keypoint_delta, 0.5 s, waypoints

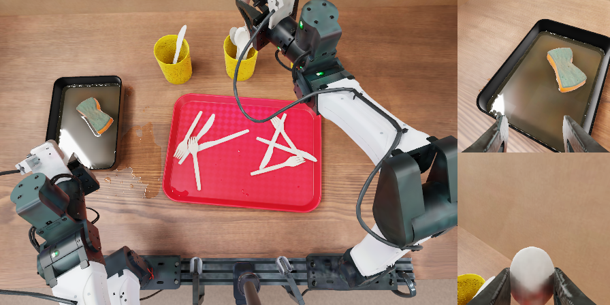R 34 493 465, -62 4 78, 78 -8 62, 30. L -350 627 170, -42 52 75, 87 0 49, 41. Camera 790, -1 96 29, 100 1 0

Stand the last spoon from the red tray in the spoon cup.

R503552520522493519476500481 L500500500496500498504500502
